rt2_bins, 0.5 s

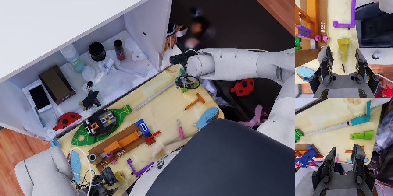R 366 -319 82, 13 15 -98, -22 -96 -18, 47. L 192 180 47, 0 -64 -77, -100 -1 0, 71. Camera 131 39 1150, 25 -17 -95, -57 -82 0

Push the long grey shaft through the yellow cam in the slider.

0 133 107 129 131 138 59 158 128 128 128 128 128 128 109
